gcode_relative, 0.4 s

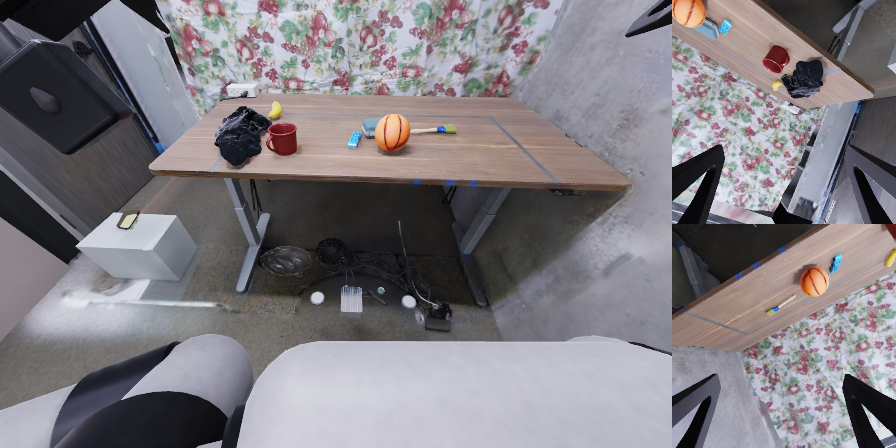R 322 -249 372, 78 4 -62, 29 86 41, 89. L 322 258 374, 80 -1 -60, -31 85 -43, 89. Base. Camera 64 61 416, 70 0 -72, 0 -100 0

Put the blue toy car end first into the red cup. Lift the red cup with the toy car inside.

T1 G91 G1 X0.0 Y0.0 Z0.0 A0.0 B0.0 C0.0 S89.2
T2 G91 G1 X0.0 Y0.0 Z0.0 A0.0 B0.0 C0.0 S89.2
M100 (base) 17.0 10.1 0.5
